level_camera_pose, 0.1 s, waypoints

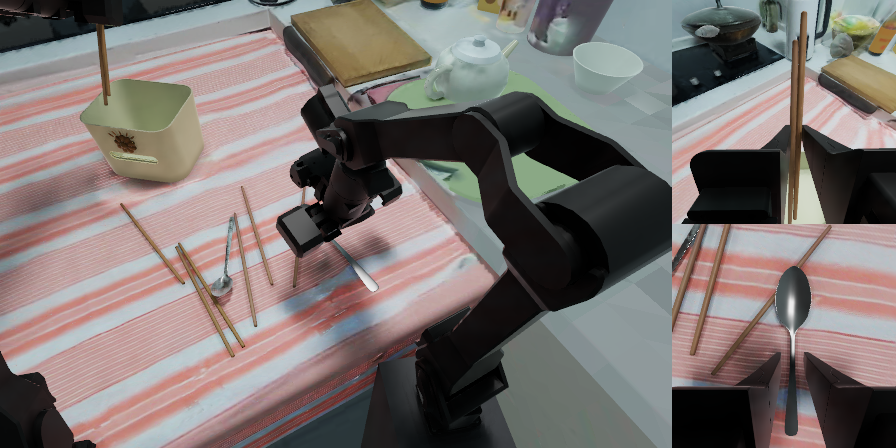R -5 517 405, -18 96 23, 79 0 61, 20. L -368 288 657, 18 53 83, 98 -1 -21, 8. Camera 565, 0 78 63, 100 0 0
R499629351482596523579500561020 L408572414518553583598499479008

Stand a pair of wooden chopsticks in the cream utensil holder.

L408576415519552583598499479000
